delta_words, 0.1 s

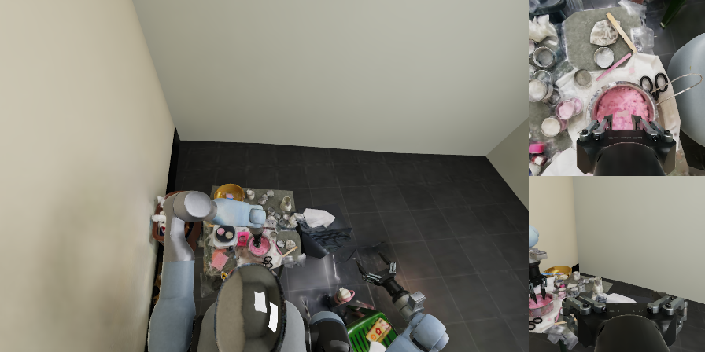R 451 951 351, -34 25 91, 93 -4 36, 103. L 9 1199 497, 7 100 -1, -12 0 -99, 34. Camera 1253, 3 78 62, 100 -3 0

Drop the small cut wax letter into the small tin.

L right 2 up 1 near 1 tipaway 0 open 1
